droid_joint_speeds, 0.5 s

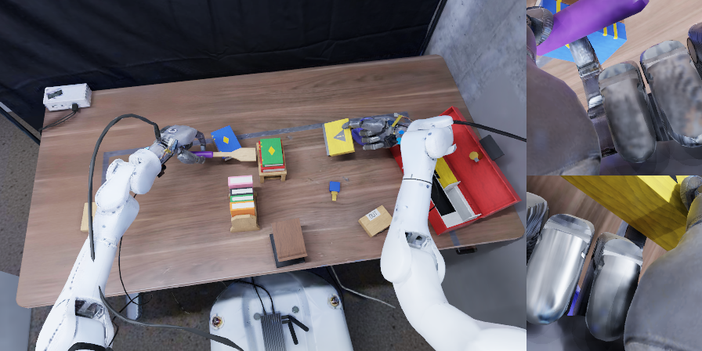R joints -24 2 24 -79 -61 -54 69, 664 -275 130, 24 90 -36, -26 42 87, 28, tips -52 -146 239, -49 -184 239, -25 -147 137, -3 -149 134, 15 -155 126. L joints 23 43 38 -81 27 -7 -27, 662 162 108, -2 -22 -98, 100 -3 -1, 14, tips -67 155 224, -70 181 226, -35 153 129, -16 156 127, 5 164 120. Camera 117 77 1038, 43 -8 -90, -18 -98 0

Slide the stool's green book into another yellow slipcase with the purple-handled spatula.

[0.18, -0.07, 0.00, 0.55, 0.36, -0.28, 0.02, 1.00, 0.000, 0.000, 0.000, 0.000, 0.000, 0.000, 0.000, 0.000, 0.000, 0.000, 0.000, 0.000, 0.000, 0.000, 0.000, 0.00, 0.00, 0.00, 0.00, 0.00, 0.00, 0.00, 1.00, 0.000, 0.000, 0.000, 0.000, 0.000, 0.000, 0.000, 0.000, 0.000, 0.000, 0.000, 0.000, 0.000, 0.000, 0.000]
